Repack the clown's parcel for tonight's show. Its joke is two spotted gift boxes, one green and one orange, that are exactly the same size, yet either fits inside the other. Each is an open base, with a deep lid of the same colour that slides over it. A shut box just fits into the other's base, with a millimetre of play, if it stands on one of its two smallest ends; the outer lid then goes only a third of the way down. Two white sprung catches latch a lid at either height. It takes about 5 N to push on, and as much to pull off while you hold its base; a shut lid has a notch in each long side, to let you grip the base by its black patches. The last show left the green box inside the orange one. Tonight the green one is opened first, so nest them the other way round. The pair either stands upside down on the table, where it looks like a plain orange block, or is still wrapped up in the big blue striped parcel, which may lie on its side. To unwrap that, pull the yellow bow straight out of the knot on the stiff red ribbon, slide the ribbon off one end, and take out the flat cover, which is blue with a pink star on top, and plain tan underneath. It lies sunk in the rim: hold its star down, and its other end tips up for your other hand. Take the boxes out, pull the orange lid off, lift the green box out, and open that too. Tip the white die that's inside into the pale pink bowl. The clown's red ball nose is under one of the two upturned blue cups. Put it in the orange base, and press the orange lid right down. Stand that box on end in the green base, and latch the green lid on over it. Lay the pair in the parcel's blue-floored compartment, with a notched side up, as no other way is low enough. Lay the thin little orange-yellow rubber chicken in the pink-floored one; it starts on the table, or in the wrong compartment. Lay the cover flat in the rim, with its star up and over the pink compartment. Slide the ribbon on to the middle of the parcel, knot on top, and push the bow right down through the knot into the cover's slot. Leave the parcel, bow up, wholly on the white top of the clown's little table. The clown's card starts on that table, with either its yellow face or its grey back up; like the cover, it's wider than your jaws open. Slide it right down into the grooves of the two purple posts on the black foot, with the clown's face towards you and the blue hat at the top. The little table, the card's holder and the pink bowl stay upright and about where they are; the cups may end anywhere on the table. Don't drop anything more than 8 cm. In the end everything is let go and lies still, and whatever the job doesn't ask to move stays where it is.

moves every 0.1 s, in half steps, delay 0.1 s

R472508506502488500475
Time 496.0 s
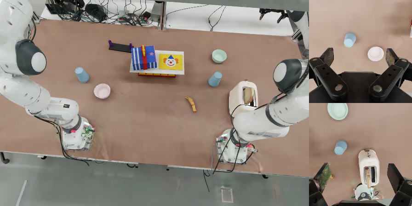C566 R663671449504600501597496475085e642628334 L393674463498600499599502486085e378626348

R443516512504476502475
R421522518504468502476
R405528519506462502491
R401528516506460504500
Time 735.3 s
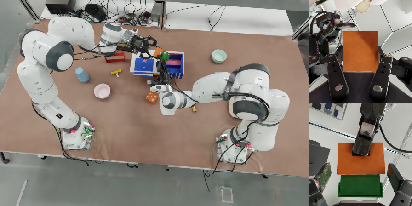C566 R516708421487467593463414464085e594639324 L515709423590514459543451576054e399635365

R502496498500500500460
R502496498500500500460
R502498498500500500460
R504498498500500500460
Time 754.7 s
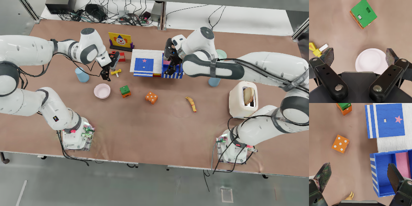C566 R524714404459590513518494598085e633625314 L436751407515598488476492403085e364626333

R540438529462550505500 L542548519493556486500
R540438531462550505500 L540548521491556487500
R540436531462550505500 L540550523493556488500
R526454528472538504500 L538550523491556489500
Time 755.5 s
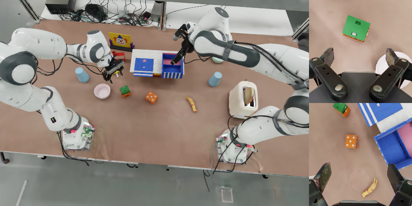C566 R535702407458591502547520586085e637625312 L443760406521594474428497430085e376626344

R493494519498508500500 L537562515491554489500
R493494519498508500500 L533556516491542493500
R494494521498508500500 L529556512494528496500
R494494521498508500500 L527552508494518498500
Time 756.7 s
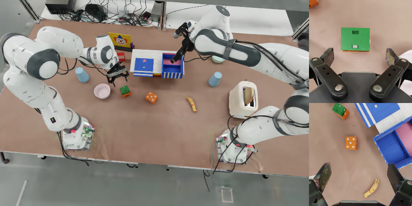C566 R535701408457590503551522583085e637625312 L448771403519591463411500454085e391629352

R495508508 L515532517
R494506506 L515530519
R494504506 L515528519
R494504506 L515528519
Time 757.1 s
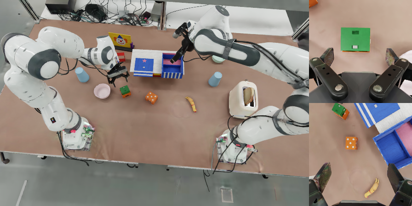C566 R534701408457590503551522583085e636625313 L448772403519591463411500454085e392629353

R494504506 L515528519
R496504504 L515528519
R496506504 L515528517
R496504504 L511530515
R496504504 L503530510
R496504504 L496526506
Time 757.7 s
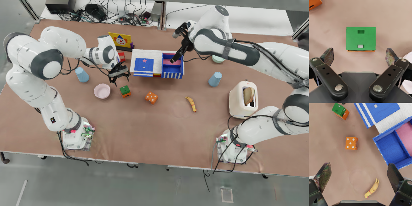C566 R534701408457590502551522583085e636625313 L451772405520591464411501455085e394629354

R498504504 L494524502
R498504504 L494520500
R498502502 L494520500
R498502502 L494520500
R498502502 L494520500
R498502502 L494520500
R498502502 L494520500
R498502502 L494518500
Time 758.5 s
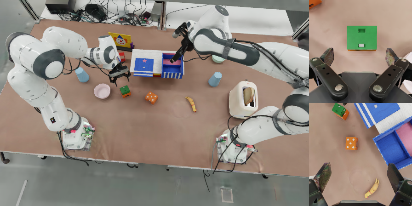C566 R534701408457590502551522583085e636625313 L451773405519591463411501455085e395630354

R498504504 L496514502
R500504504 L498508502
R502502504
R504502504
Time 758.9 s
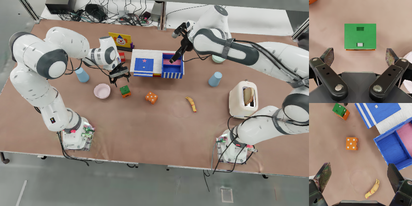C566 R533701408457590502551522583085e636625314 L450775405518591463410500456085e397631355

R504500504
R504500502
R504500502 L502510496
R504502502 L505520490
R504502502 L503520490
R504502502 L503526488
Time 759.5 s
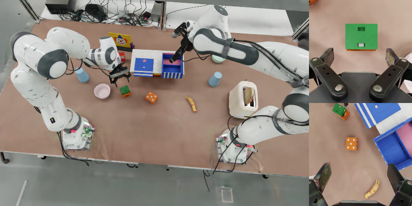C566 R533701409457590502551523583085e636625314 L451776405519591463410500455085e398631356

R504502502 L503528486
R504502502 L503526486
R504500502 L501520486
L501518486
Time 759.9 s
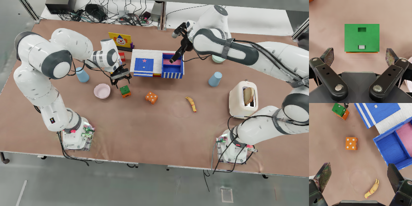C566 R533702409457590502551522583085e636625314 L451780404518591463410500455085e400632356

L501516486
L503518484
L501520484
L499516484
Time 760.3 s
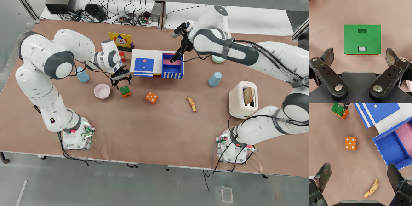C566 R534702409458591502551522583085e636625314 L452782403518591463410500455085e402633357

L497512486
L497506488
L497502490
L497502490
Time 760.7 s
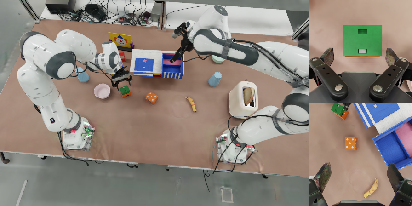C566 R534702409458591502551522583085e636625314 L452783403518591463410500456085e403634357

L497502490
L497502490
L497502490
L497502490
L497502490
L495500492
L496498494
L496496498
